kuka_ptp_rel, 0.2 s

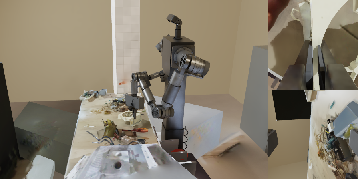R joints 47 -93 -76 -119 83 22 7, 305 -340 150, 94 14 -30, -30 -7 -95, 66. L joints -108 -95 153 -113 -12 132 -105, 344 196 80, 1 14 -99, 59 -80 -11, 3. Camera 515 1837 896, -10 -93 -34, -99 10 0

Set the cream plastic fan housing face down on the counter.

R: PTP_REL {A1 2.03, A2 -0.14, A3 -4.17, A4 -0.59, A5 -2.75, A6 1.88, A7 -1.19}
R: GRIP(59.6)
L: PTP_REL {A1 -3.47, A2 -1.74, A3 -1.36, A4 -0.46, A5 -1.28, A6 -0.97, A7 1.58}
L: GRIP(0.0)
